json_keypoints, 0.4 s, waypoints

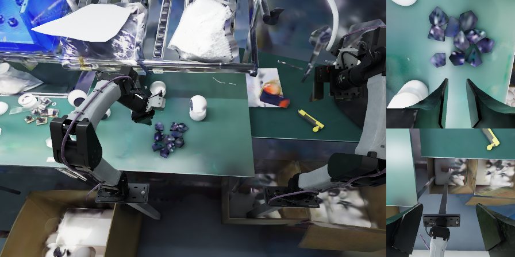R 265 -391 325, 47 0 -88, 0 -100 0, 87. L 274 236 152, -1 -57 -82, -100 2 0, 29. Camera -172 37 886, 48 2 -87, 3 -100 -1
{"right": {"points": [208.7, -391.3, 430.3, 265.3, -337.4, 324.7, 265.4, -444.4, 324.3]}, "left": {"points": [275.4, 304.5, 250.4, 249.3, 236.5, 152.0, 298.0, 235.3, 152.0]}}

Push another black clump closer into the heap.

{"right": {"points": [208.6, -391.2, 430.4, 265.1, -337.2, 324.8, 265.2, -444.2, 324.4]}, "left": {"points": [262.1, 305.2, 233.0, 265.9, 231.9, 135.3, 308.0, 249.0, 134.7]}}
